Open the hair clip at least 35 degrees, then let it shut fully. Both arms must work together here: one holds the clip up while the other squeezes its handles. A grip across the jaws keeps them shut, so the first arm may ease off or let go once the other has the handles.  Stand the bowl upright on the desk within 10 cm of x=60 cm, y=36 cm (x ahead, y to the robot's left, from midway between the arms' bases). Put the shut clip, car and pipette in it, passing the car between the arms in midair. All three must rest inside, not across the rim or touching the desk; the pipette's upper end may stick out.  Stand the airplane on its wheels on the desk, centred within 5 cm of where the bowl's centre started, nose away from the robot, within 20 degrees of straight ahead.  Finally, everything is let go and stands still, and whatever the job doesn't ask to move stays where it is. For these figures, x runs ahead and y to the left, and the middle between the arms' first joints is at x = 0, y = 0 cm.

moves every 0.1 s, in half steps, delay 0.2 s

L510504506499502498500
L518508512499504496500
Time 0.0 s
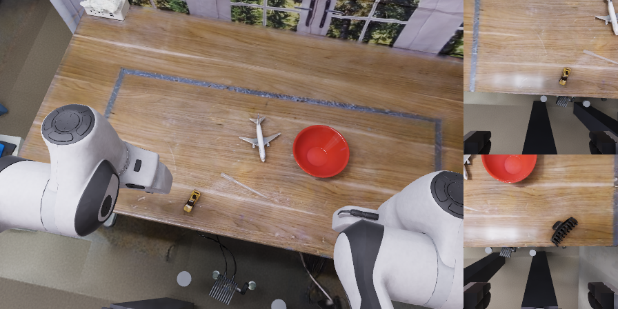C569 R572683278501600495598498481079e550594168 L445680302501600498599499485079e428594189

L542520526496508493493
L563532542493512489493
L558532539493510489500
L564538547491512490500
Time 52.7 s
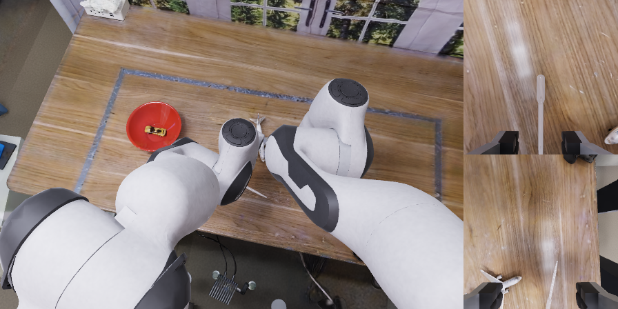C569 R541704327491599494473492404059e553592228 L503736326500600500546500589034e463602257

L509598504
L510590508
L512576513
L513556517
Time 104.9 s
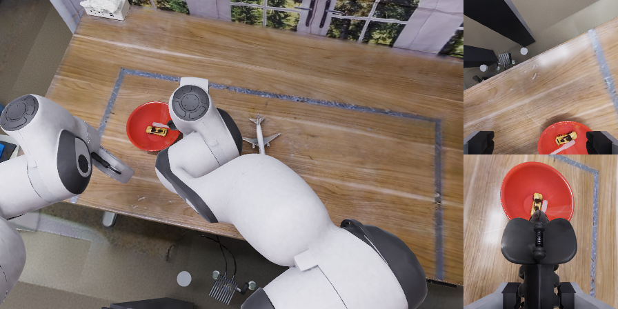C569 R472712354492594532506468595029e527611249 L426698323517598507419509558074e431587218

R435524536523520484500 L419502484496500507500
R430524539524522481500 L409504484494498508500
R441522534519518485500 L425504489495500505500
R445528533517516485500 L421506490495500505500
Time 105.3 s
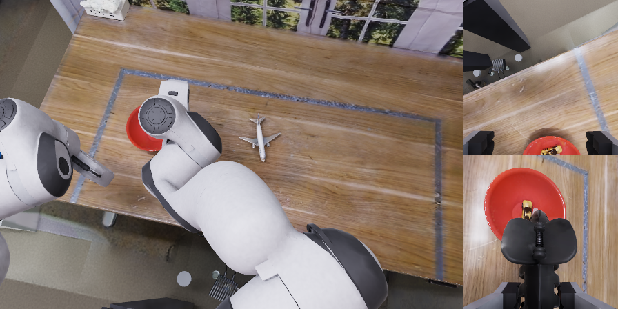C569 R462713356500591541512459591029e518615248 L414698321512599506417507556074e430587218

R453532533517516485500 L416506493496500507500
R453536535517518485500 L403508494494500508500
R462532530515516486500 L419506498495500505500
R468540527512512489500 L416508501493500506500
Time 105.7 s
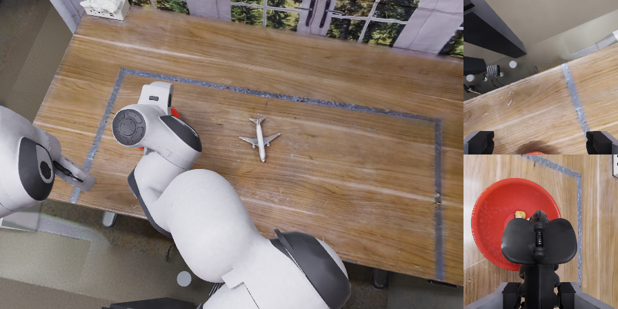C569 R454715357506588547514453587029e510621247 L405699318509599505416505553074e430587218

R474548525510510489500 L413508500494500508500
R480552526508508490500 L409508501494500508500
R486544524508508492500 L422508504495500505500
R487542522508506492500 L429506504495500505500
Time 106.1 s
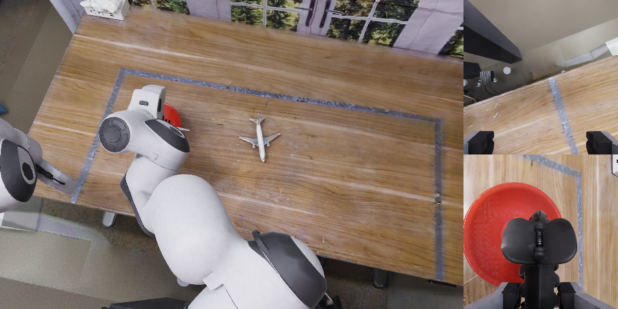C569 R449721358511586550517449584029e504628247 L392700315504600503414502551074e429587220

R489538520506506492500 L437506506495502505500
R490536519507504494500 L442506507495502505500
R492532517507504494500 L448506507
R492526517505504495500 L456504507
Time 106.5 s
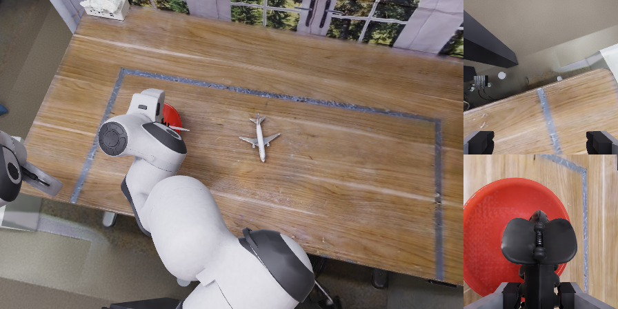C569 R448727359513585550517448584029e502632249 L383701314501600501413501549074e428587223

R494524516505504495500 L467504509
R494524516505504497500 L475502508
R496526516505504497500 L482502509
R496524516505504497500 L482500511
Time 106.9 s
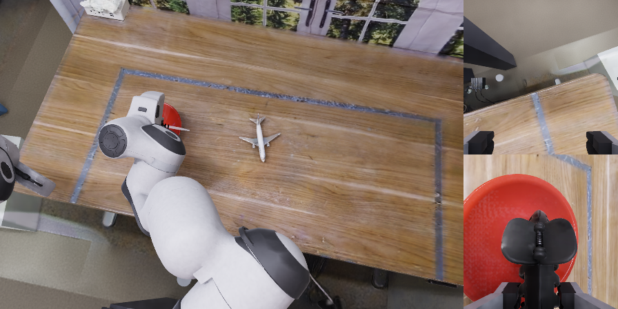C569 R447730359513585550517448584029e501635249 L379701314500600500412500548074e427588225

R496526516505504497500 L482500511
R496526518505504497500 L482500511
R496522518505504497500 L486502508
R496516518505502497500 L489502505
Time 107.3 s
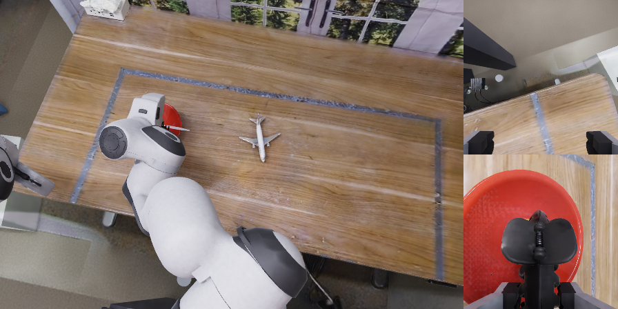C569 R447732359514585550517448584029e501636250 L379701314500600500413500549074e427588225

R496512518505502497500 L495502503
R496508518506502498500
R498508517506502498500
R498508517506502498500 L504498499
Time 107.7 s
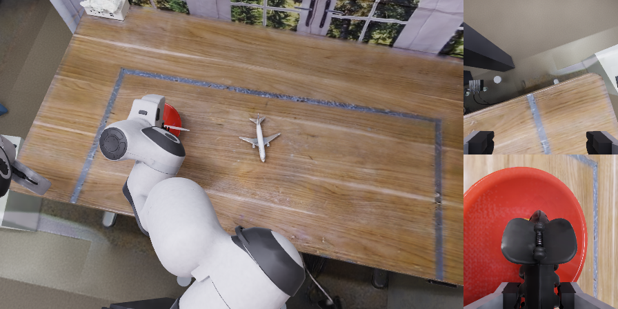C569 R447733359514585550517448584029e500637250 L377702315500600500413500550074e426588227

R498510515505502497500 L505498497
R497508511 L505498497
R497506505 L505498497
L505498497
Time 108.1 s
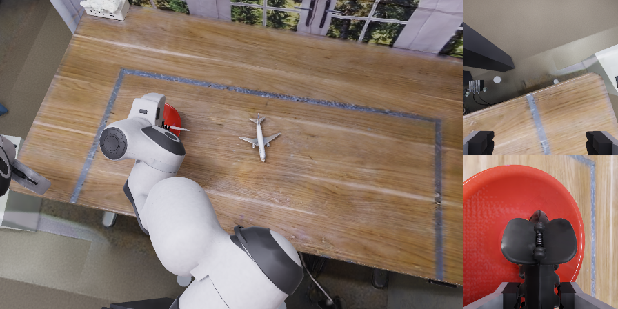C569 R447734361515584552517446583029e500639251 L377702315500600500413500550074e426588228

L505498497
R501494496 L504498499
R501494496 L504496499
R503496495 L504496499
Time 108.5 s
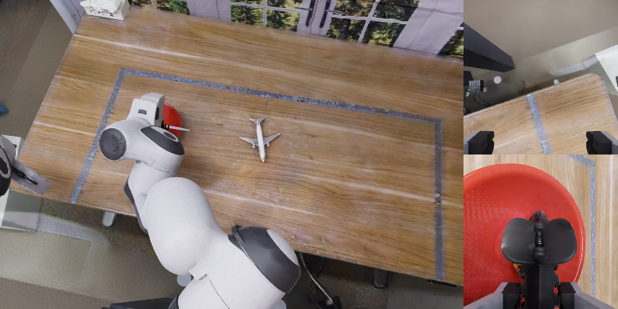C569 R446735362515584553517445582029e499641251 L377702315500600499413500550074e426588227

R503498495 L504496499
R503498497 L504498499
R503496497
R503496497
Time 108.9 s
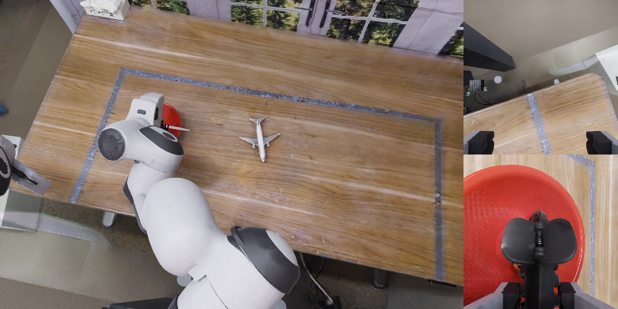C569 R446735362516584553517445582029e499640251 L377702315500600500413500550074e426588227

R501496498
R501496498
R501496498
R501496498
R501498498
R501500496
R501502496
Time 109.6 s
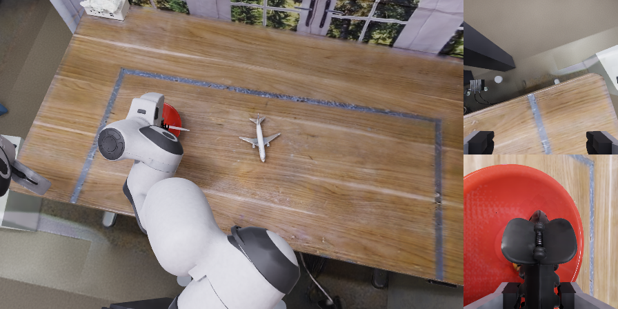C569 R446734362516584553517445582029e499640251 L377702315500600500413500550074e426588227

R501502496
R501502496
R501502496498500501524
R501502496500500500524
R501502496500500500517
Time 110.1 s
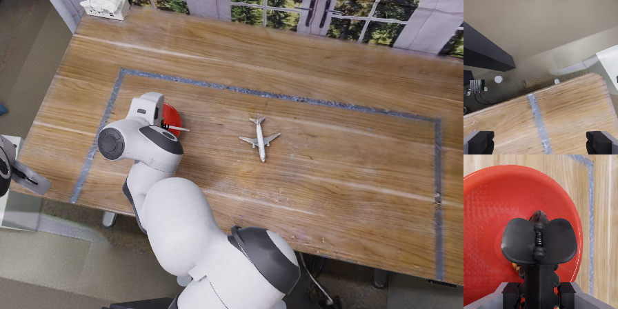C569 R446734362516584553517445582032e499640251 L377702315500600500413500550074e426588227

hold
hold
hold
hold
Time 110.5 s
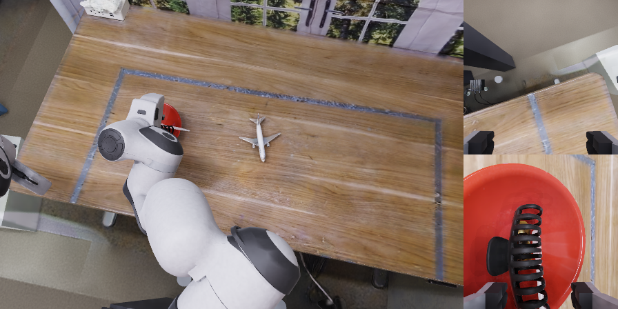C569 R446735361516584552517445582052e499640250 L377702315500600500413500550074e426588227

hold
R499492498
R498486494
R499466488501500502500
R500446484499502502500
R514436484497508505500
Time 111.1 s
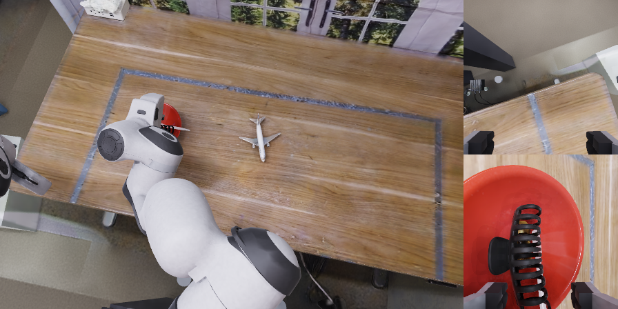C569 R446734361516584552517445582052e500639250 L377702315500600500413500550074e426588227

R531430486495516505500
R558446491490526509500
R578466496487534514500
R594486502484540517500
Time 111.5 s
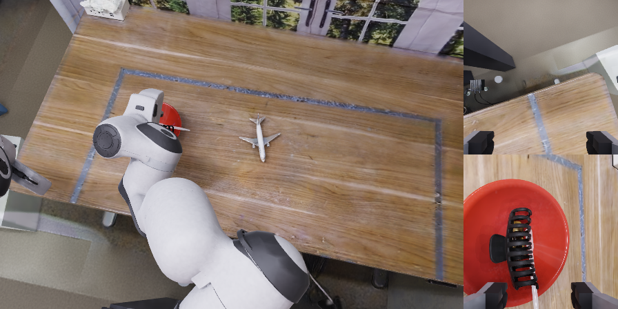C569 R448725359516584551522446581052e502633248 L377702315500600500413500550074e426588227

R603500506482544519500
R573506504486532516500
R569508503486534518500
R568506501486536518500
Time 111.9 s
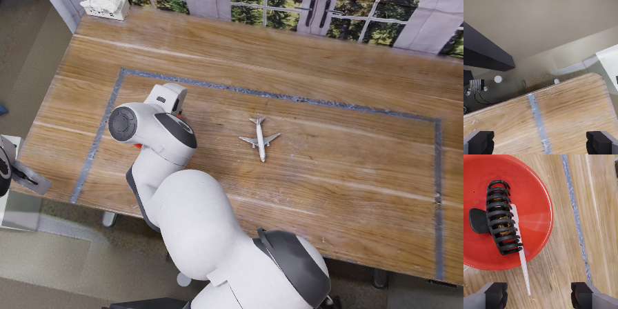C569 R461722360520588543540453578052e506626248 L377702315500600500413500550074e426588227

R551504499488530516500
R561504503486532516500
R569504505486536518500
R552504503488528516500
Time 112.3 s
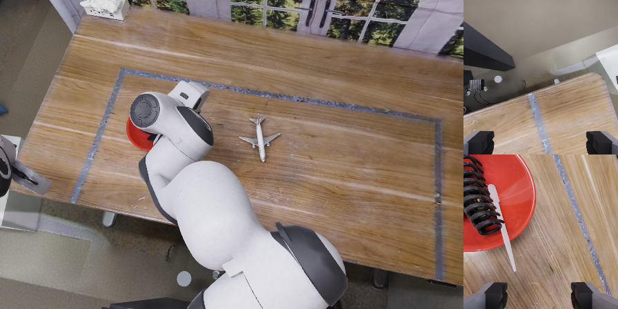C569 R471722361520591535556459573052e511624250 L377702315500600500413500550074e426588227

R564506506488532518500
R569510505487536520500
R552508503488530516500
R562514507488532518496
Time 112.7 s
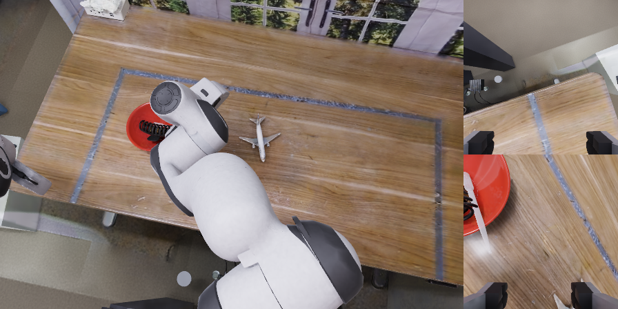C569 R481723362519594528569467564052e515622252 L377702315500600500413500550074e426588227

R566518508487536520500
R551516505490528517500
R560518509488532518500
R567520510486536518500
